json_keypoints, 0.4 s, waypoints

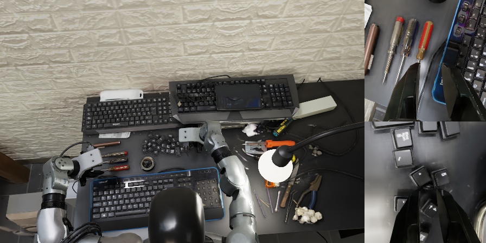R 399 -53 14, 16 26 -95, 99 -5 15, 15. L 276 276 97, 25 -48 -84, -94 -34 -8, 22. Camera -49 -10 1014, 48 1 -88, -2 -100 -2
{"right": {"points": [379.8, -84.9, 128.0, 381.4, -52.3, 11.2, 416.1, -54.1, 16.5]}, "left": {"points": [246.8, 333.8, 197.9, 257.0, 268.7, 95.5, 295.8, 282.9, 98.8]}}

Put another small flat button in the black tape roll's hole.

{"right": {"points": [380.2, -80.9, 127.9, 381.5, -48.0, 11.2, 416.5, -49.7, 16.5]}, "left": {"points": [246.7, 333.9, 198.0, 257.2, 268.7, 95.7, 295.8, 282.8, 99.0]}}
